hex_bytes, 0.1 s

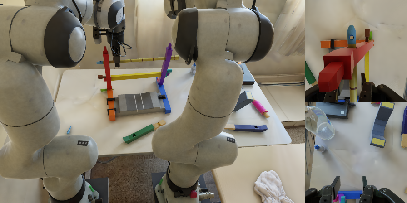R 257 601 917, 25 97 2, 18 -3 -98, 43. L -126 655 840, 0 100 1, -18 -1 98, 35. Camera 922, 5 74 67, 100 -7 0

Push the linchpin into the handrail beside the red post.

8008008008008008008388057FD78A7FC7FD80D97D
